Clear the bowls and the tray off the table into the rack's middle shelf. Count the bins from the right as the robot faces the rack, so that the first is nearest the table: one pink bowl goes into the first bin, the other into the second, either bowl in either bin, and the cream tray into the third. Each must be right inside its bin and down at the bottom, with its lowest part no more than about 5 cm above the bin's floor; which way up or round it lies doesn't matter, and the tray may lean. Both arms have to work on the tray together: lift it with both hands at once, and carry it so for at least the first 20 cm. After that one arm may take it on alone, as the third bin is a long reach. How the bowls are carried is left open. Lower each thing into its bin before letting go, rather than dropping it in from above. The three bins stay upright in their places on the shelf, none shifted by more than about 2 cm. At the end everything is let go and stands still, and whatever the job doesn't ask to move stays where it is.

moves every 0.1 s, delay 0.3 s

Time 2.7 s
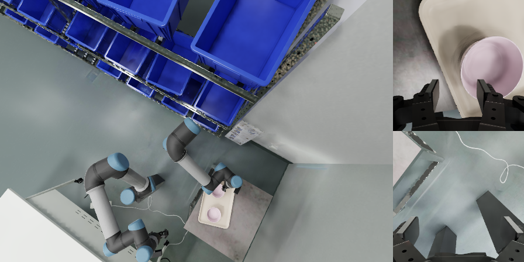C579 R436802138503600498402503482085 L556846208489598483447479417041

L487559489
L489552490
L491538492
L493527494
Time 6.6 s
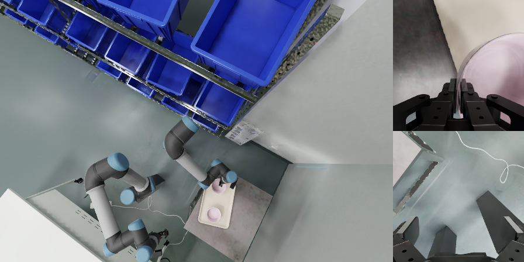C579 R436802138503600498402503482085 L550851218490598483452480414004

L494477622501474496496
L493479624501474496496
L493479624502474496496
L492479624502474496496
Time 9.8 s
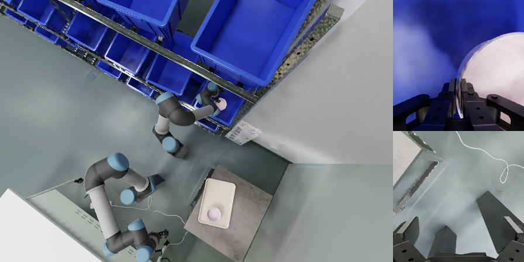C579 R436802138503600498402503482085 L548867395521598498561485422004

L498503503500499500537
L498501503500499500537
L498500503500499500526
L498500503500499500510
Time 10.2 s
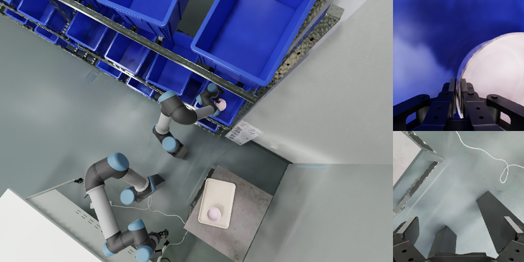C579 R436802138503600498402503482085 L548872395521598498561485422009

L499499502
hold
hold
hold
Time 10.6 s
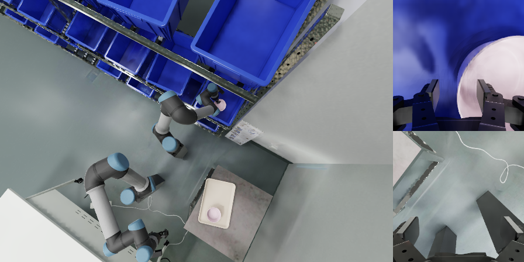C579 R436802138503600498402503482085 L547872396521598498562485423041

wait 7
L500493499
L499486498
L498469495
L496454493
L495431489
L493413486
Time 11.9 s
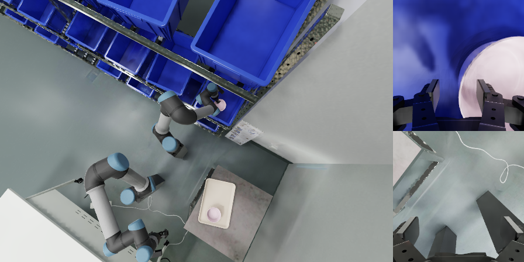C579 R436802138503600498402503482085 L547871396521598498562485423040

L492403479501501499500
L492397473501502500500
L493407459500504500500
L494417446500507500500
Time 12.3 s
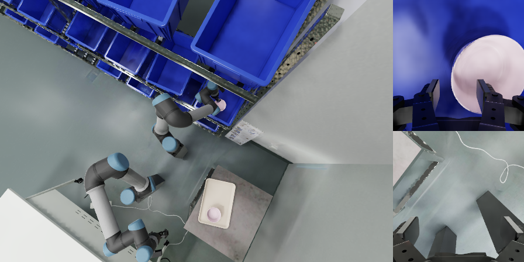C579 R436802138503600498402503482085 L546857394521598498562485423040

L496437427499510501500
L498455412499513501500
L499472397499516502500
L500485387499517502500
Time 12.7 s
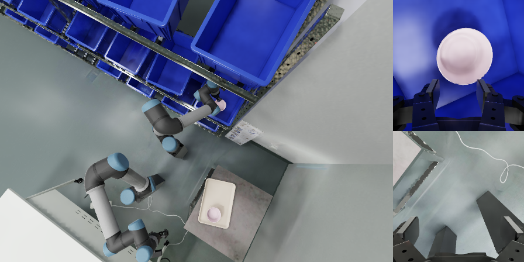C579 R436802138503600498402503482085 L544834385521598498560485421040

L501492381499519503500
L501497377499519503500
L500499376499520503500
L500501375499520503500
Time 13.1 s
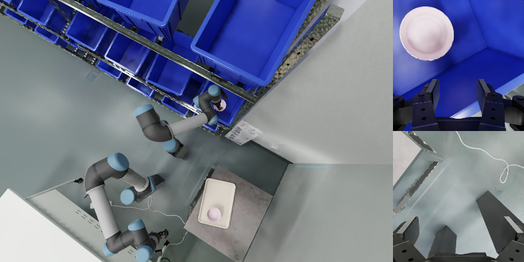C579 R436802138503600498402503482085 L545825362520598495550485415040

L499504376499520503500
L499506376499520503500
L499510376499520503500
L498512376499520503500
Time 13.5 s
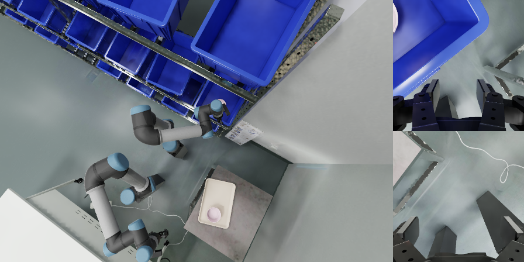C579 R436802138503600498402503482085 L545824336517598491538486408040

L498515376499520503500
L497517376499520503500
L497518377499520502500
L497518377499520502500
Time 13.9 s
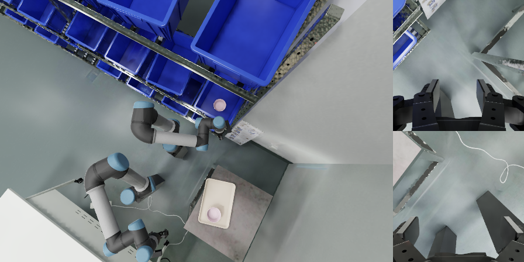C579 R436802138503600498402503482085 L546825306513598488522485404040

L497519377499520503500
L497520376499520503500
L498520376499520503500
L498519375499520503500
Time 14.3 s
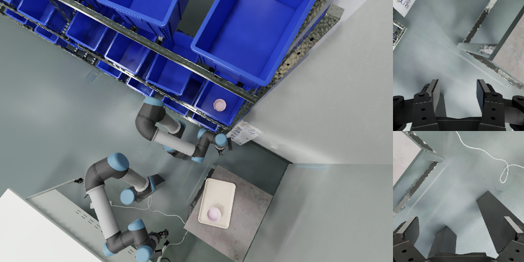C579 R436802138503600498402503482085 L546828276509599485506485401040

L499519375499520503500
L499518375499520503500
L499518375498520503500
L498519375498519503500
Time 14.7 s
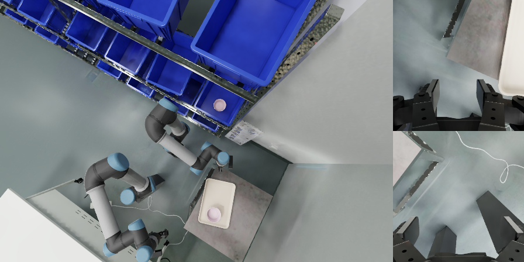C579 R436802138503600498402503482085 L546833243503599483488484402040

L498519375498519503500
L498519375499520503500
L498519377499520502500
L499519379499520502500
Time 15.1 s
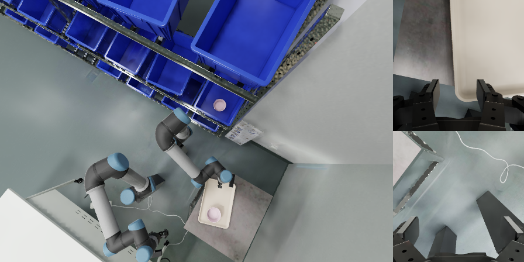C579 R436802138503600498402503482085 L546837213498598482472482406040

L498518391499518502500
L498516403499516502500
L498513424499512502500
L498511441500509502500
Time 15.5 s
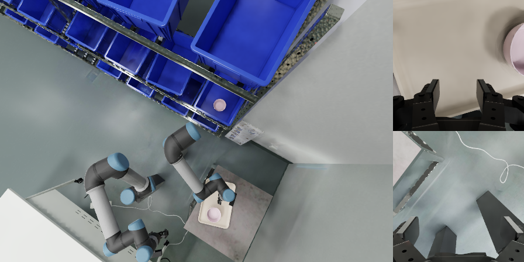C579 R436802138503600498402503482085 L546841184494598482458481411040

L498508462500506501500
L498506477500504501500
L498505487
L499504494
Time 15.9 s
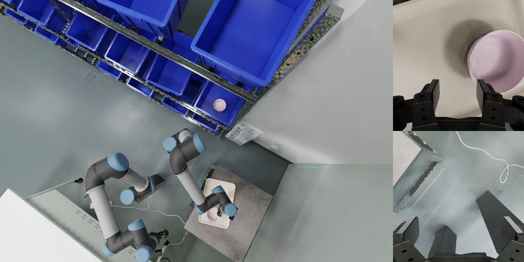C579 R436802138503600498402503482085 L546844166491598482449480416040

L499503497
L499503498
L499502499
L499502499
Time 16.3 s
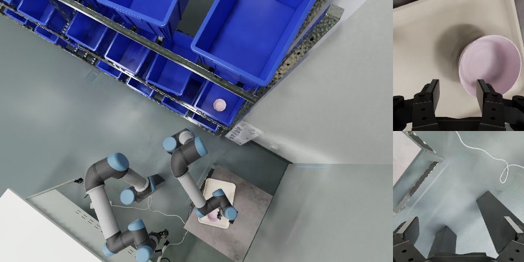C579 R436802138503600498402503482085 L545845160490598482447479418040

hold
hold
hold
hold
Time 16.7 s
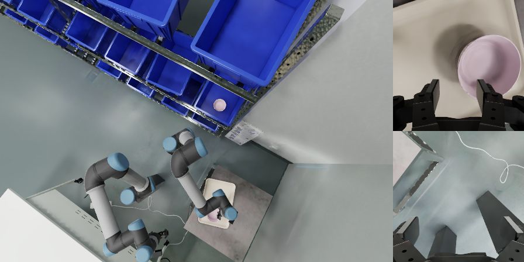C579 R436802138503600498402503482085 L545845160489598482446479418040

hold
L499506499
L497513498
L495529496
L493543494501499501500
L491554492
L490562491
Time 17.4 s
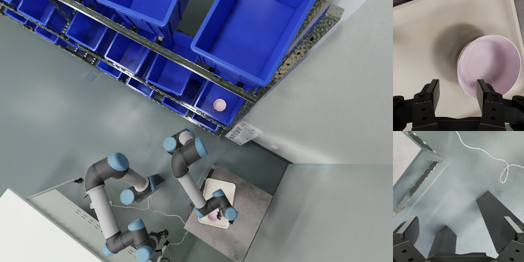C579 R436802138503600498402503482085 L545846159489598482446479418040

L491557492
L493551493
L495538496
L496527498
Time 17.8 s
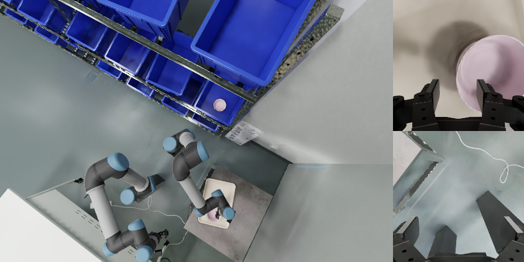C579 R436802138503600498402503482085 L543856158489598482447479418040

L497517499
L498510500
L499506501500500500460
L499504501500500500460
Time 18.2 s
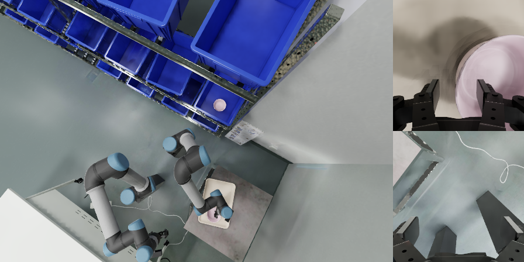C579 R436802138503600498402503482085 L542867156488598483447479418040

L499503502500500500460
L499502501
L500501501500500500473
L500501501500500500488
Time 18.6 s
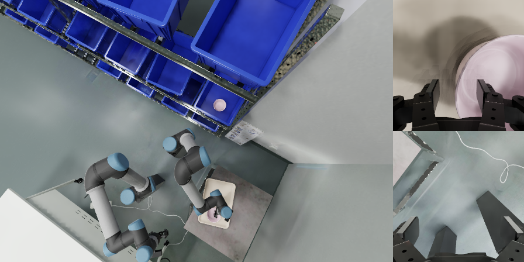C579 R436802138503600498402503482085 L542869155488598483447479418033

hold
hold
hold
hold
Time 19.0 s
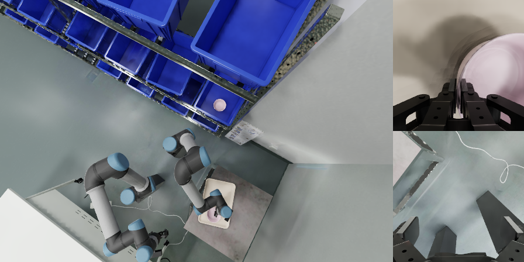C579 R436802138503600498402503482085 L541869156489598482447479418004

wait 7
L499493502
L499485504
L498469511
L497454518500499500496
L497441535500496499496
L498433551500494499496
L499436574500491499496
L501442593500488498496
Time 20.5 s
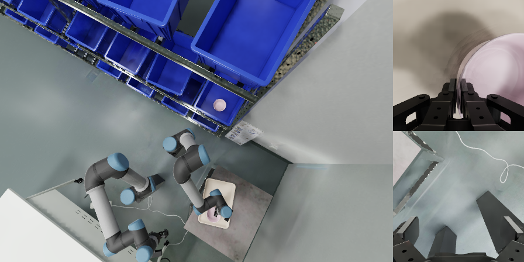C579 R436802138503600498402503482085 L541866157488598483447479418004

L502452610500485498496
L503461622500483498496
L504468630500482498496
L504472634501481498496
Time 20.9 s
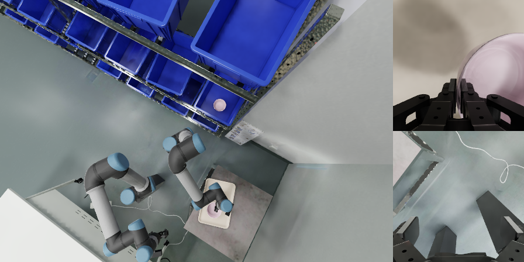C579 R436802138503600498402503482085 L540850173490598482452480414004

L504474637501481497496
L504475638501481497496
L503475638501481497496
L503476638501481497496
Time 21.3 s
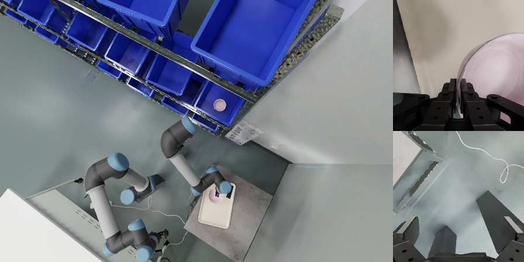C579 R436802138503600498402503482085 L541843199493598482463481409004

L502476638500481497496
L502476638500481497496
L502476638500480497496
L502476638501480498496
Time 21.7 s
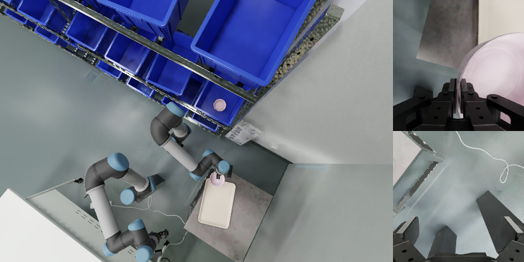C579 R436802138503600498402503482085 L543837236499598482479482404004

L500476637501480498496
L499476637501481498496
L493477636501481497496
L488479635501481497496
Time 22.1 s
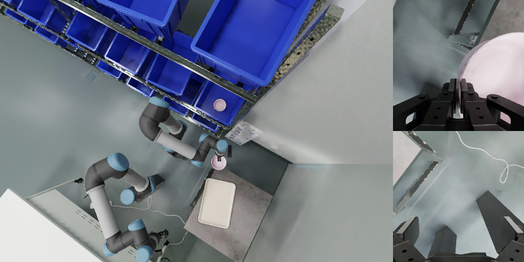C579 R436802138503600498402503482085 L544831269504598483495483402004

L478482633501481497496
L469485632501481497496
L459488629500481497496
L451491628500481497496
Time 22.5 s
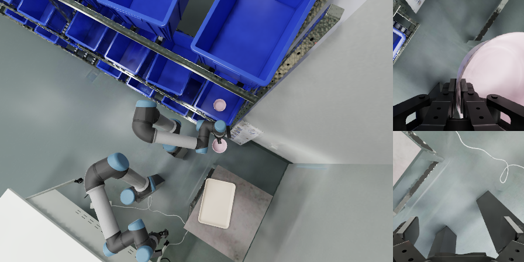C579 R436802138503600498402503482085 L543827302508599485510484402004

L445494626500481497496
L441495626501481497496
L436496623501481497496
L432496621501481497496
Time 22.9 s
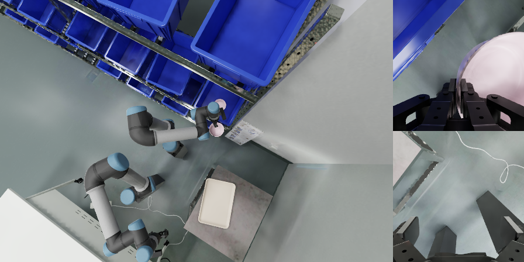C579 R436802138503600498402503482085 L535825333512598487525484405004

L426495617501481497496
L421494613501481497496
L414494609501480497496
L409493605502480497496
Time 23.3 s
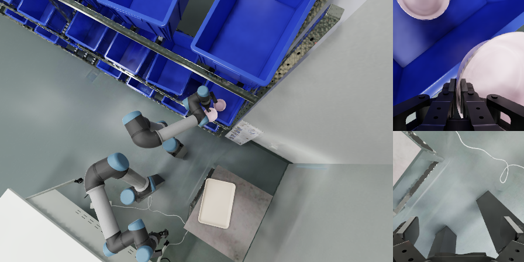C579 R436802138503600498402503482085 L521825363516598489540484410004

L405493602502480498496
L402493600501481498496
L400493599501481498496
L399493598501481498496
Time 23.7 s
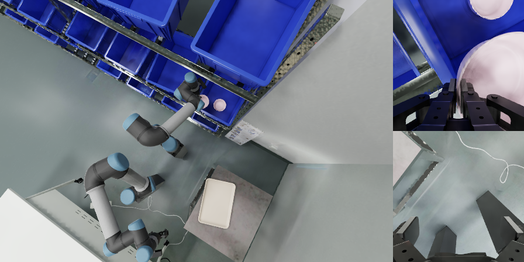C579 R436802138503600498402503482085 L502824389519598492553483417004

L399493598501481497496
L399494598501481497496
L400494596501481497496
L401494595501481498496
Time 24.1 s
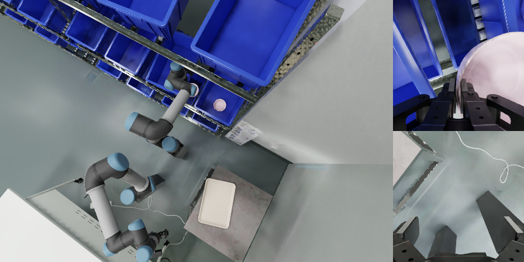C579 R436802138503600498402503482085 L479823413522598496566483427004

L410494585501483498496
L419495576501485498496
L436495559501488499496
L450496546501491499496
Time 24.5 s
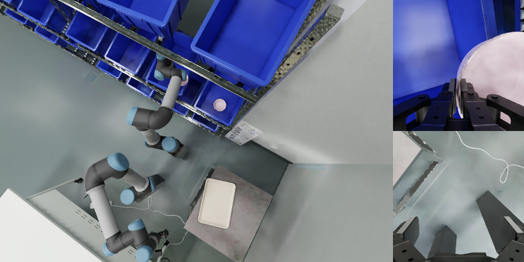C579 R436802138503600498402503482085 L459822434524597500575482436004

L467496530501494499496
L479496518501496500496
L488496510
L493496505
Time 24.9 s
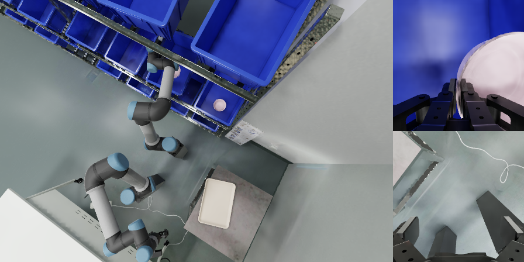C579 R436802138503600498402503482085 L440822452525597504582481446004

L495497503
L496497502
L497497501
L497498501
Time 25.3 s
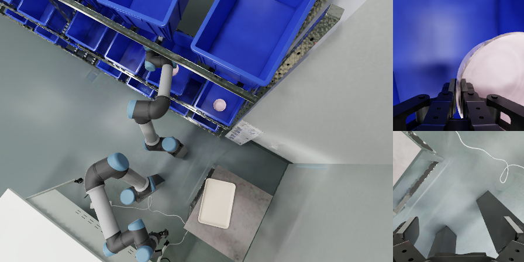C579 R436802138503600498402503482085 L437822455525597505583481448004

L498499500
hold
hold
L501507501
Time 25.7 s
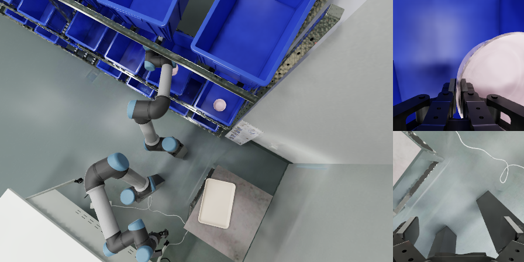C579 R436802138503600498402503482085 L436821456525597505583481448004

L502513502
L504531504
L505547506500501499496
L507567509
L509583511
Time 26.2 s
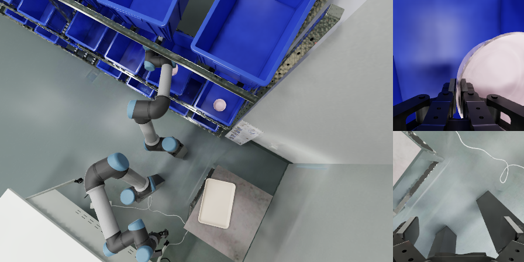C579 R436802138503600498402503482085 L436822456525597505584482448004

L510593513
L511599513
L511594512
L511589511
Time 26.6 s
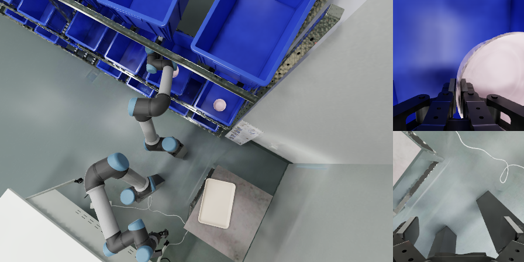C579 R436802138503600498402503482085 L436836459525597505583481448004

L510573509
L509560507
L507543504
L506530502
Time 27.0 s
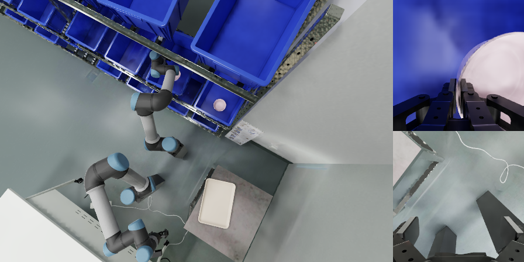C579 R436802138503600498402503482085 L438855462525597505583481448004

L505519501499501499537
L505512500499501499537
L504507499499501499537
L504504499500501500537
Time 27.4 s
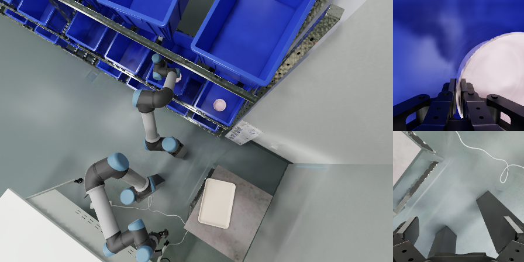C579 R436802138503600498402503482085 L439869464525597505583481448004

L503502499500501500525
L503502499500501500510
L503502499
L502501499
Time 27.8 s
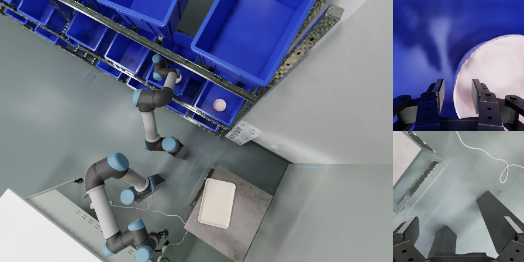C579 R436802138503600498402503482085 L439871464526597505583480448036

hold
hold
hold
hold
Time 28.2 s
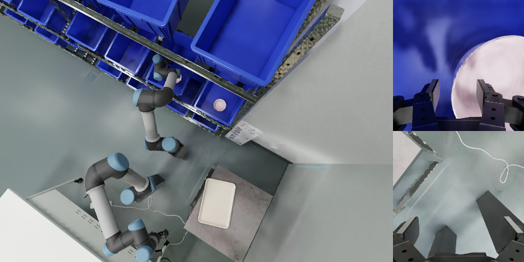C579 R436802138503600498402503482085 L440871464526597505583481447040

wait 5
L499492499
L498485498
L497466495
L496449493
L494424489
L492404486
L497395479501501500500
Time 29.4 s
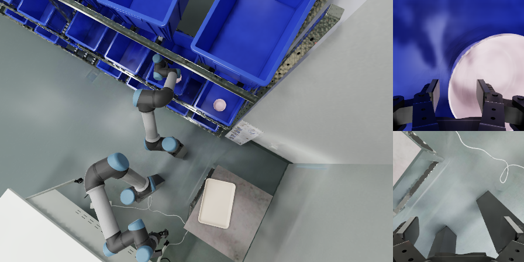C579 R436802138503600498402503482085 L440869463526597504582480447040

L503392472501502500500
L518404460501505500500
L531417449500507501500
L551439436500510501500
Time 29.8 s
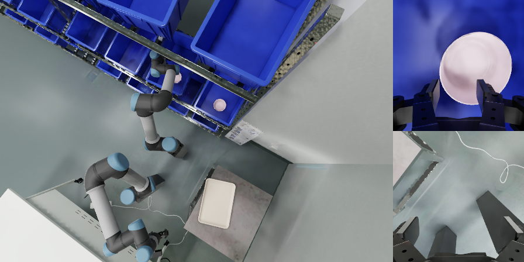C579 R436802138503600498402503482085 L439850459526597503582480447040

L566458424499513501500
L578475415499515502500
L586485409498516502500
L590491406498517502505
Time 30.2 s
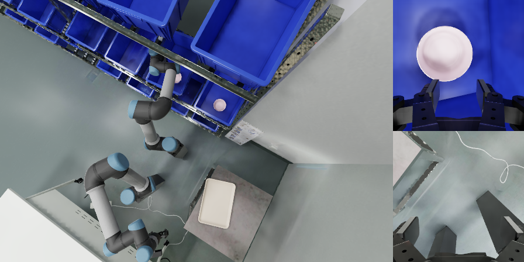C579 R436802138503600498402503482085 L446830448525597502579480443040

L592494404498518502505
L593496404498518502506
L593496403498518502506
L593497403498518501500
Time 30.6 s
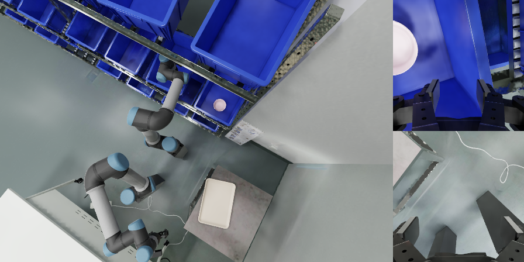C579 R436802138503600498402503482085 L466825426524597496572480433040

L593497403498518501500
R500500500500500500460 L590497401498518501500
R500500500500500500460 L587497399498518501500
R505502499501498499460 L581497395498517502500
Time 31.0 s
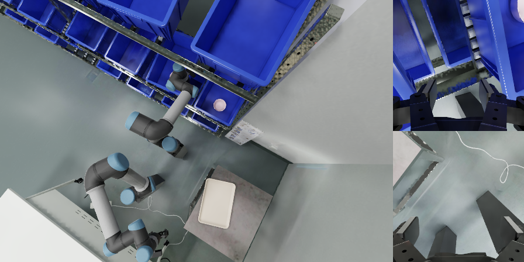C579 R436802138503600498402503482085 L489825403522597491561479424046

R510505498502497498490 L577497391498517502500
R523511495504492496460 L570498386498517502500
R535516493506489494471 L565498383498518501500
R552523490508483492485 L561499380498518501500
